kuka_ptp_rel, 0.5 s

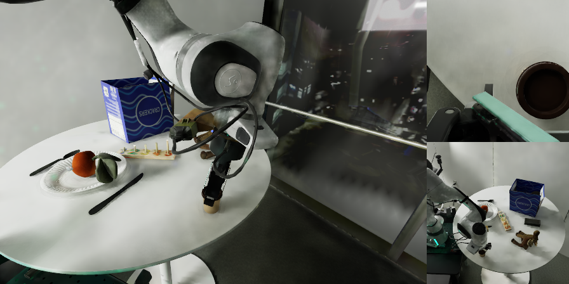R joints -1 -7 -29 -143 6 128 45, 373 -184 62, -7 20 -98, 98 20 -4, 73. Camera 34 -317 374, 83 33 -44, 39 -92 4

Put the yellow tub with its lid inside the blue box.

PTP_REL {A1 -0.23, A2 0.26, A3 0.20, A4 0.15, A5 0.41, A6 -0.06, A7 -0.63}
GRIP(72.1)
